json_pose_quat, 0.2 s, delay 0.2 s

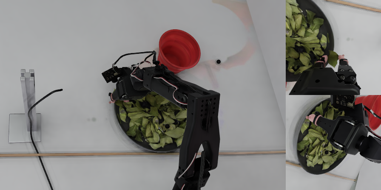R 256 81 68, 6 16 -99, -11 98 15, 24. Camera -32 257 753, 38 -30 -87, -12 -95 27
{"arm": {"position": [0.256, 0.081, 0.068], "rotation": [0.033, -0.053, 0.995, 0.078], "gripper": 0.024}}

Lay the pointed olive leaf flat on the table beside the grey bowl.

{"arm": {"position": [0.267, 0.111, 0.058], "rotation": [0.085, -0.383, 0.916, 0.077], "gripper": 0.022}}
